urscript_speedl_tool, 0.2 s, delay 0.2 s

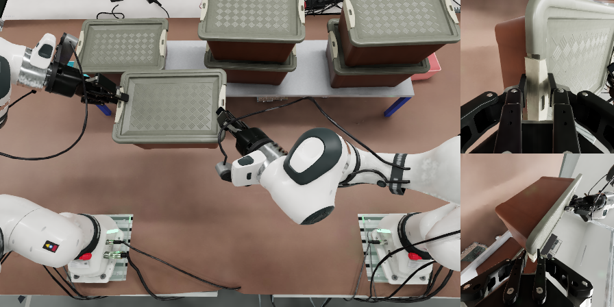R -31 646 331, -52 35 78, -58 -81 -2, 26. L -313 656 383, 73 68 0, 68 -73 -2, 27. Camera 1036, -2 95 32, 100 3 0

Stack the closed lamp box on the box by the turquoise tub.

speedl(in_tool([0.034, 0.090, 0.043, 0.02, -0.01, 0.02]), a=5) # right
rq_move(254) # right
speedl(in_tool([0.013, -0.034, -0.105, 0.00, 0.00, 0.00]), a=5) # left
rq_move(255) # left
